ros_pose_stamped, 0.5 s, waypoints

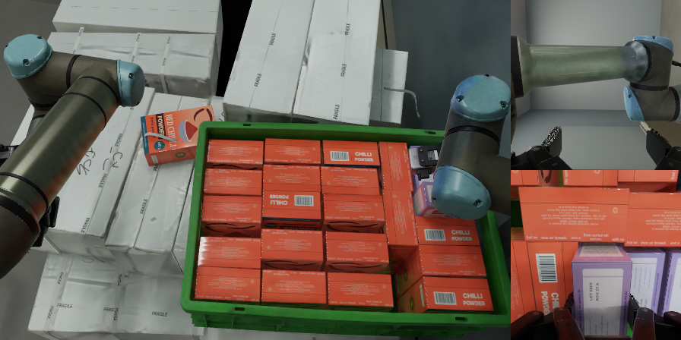R 589 -318 236, 4 -20 -98, 98 18 0, 54. L 306 399 342, -98 -20 0, 0 0 -100, 88. Camera 113 -30 1061, 48 10 -87, 21 -98 0
right_pose: {position: {x: 0.5894, y: -0.3180, z: 0.2357}, orientation: {x: 0.639, y: 0.762, z: -0.066, w: 0.082}}
right_gripper: {position: 0.0539}
left_pose: {position: {x: 0.3062, y: 0.3986, z: 0.3419}, orientation: {x: -0.447, y: -0.548, z: 0.548, w: 0.447}}
left_gripper: {position: 0.0876}

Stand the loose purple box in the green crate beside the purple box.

right_pose: {position: {x: 0.5896, y: -0.3180, z: 0.2238}, orientation: {x: 0.638, y: 0.762, z: -0.067, w: 0.081}}
right_gripper: {position: 0.0136}
